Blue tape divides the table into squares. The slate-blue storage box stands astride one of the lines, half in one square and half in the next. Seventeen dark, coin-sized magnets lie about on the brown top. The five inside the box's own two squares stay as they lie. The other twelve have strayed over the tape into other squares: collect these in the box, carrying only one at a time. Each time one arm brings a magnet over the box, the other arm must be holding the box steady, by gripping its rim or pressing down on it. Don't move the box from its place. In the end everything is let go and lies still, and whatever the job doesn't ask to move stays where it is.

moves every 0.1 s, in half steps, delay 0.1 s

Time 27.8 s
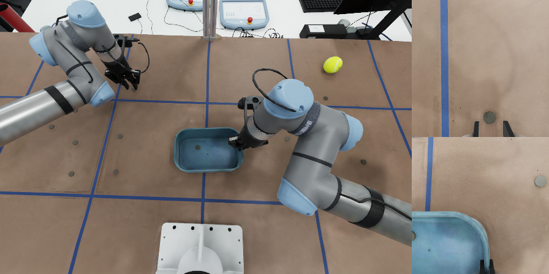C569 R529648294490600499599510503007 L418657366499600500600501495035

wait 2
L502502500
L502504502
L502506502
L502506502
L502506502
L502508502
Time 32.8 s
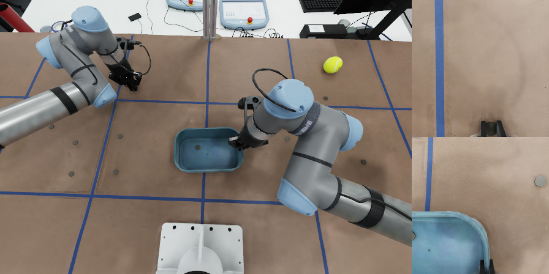C569 R529648294490600499599510503007 L418661368500600500600500495018

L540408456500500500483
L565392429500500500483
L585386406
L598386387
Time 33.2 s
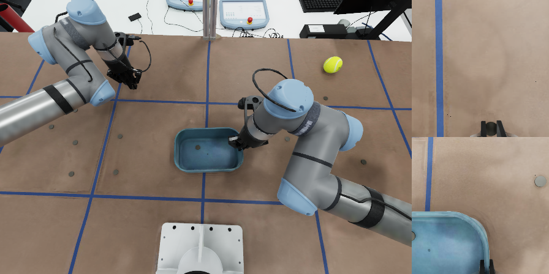C569 R529648294490600499599510503007 L422652364500600500600500495018

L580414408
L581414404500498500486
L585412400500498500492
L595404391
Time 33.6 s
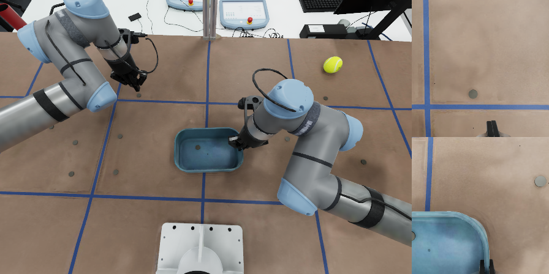C569 R529648294490600499599510503007 L433641352500600500600500495001

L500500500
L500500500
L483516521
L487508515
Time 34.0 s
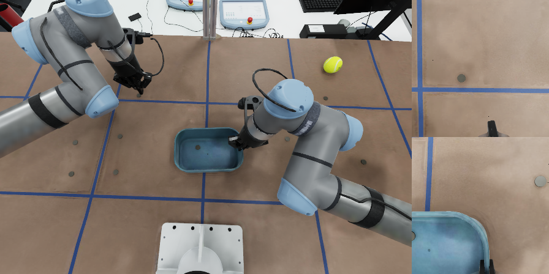C569 R529648294490600499599510503007 L438636346500600499600500496000

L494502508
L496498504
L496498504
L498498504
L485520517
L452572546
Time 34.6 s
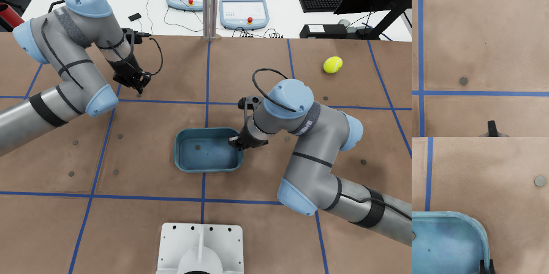C569 R529648294490600499599510503007 L437637347500600500600500496000

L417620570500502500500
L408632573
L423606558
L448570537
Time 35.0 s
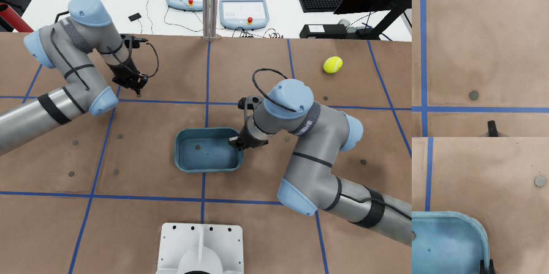C569 R529648294490600499599510503007 L430648354500600500600500496000

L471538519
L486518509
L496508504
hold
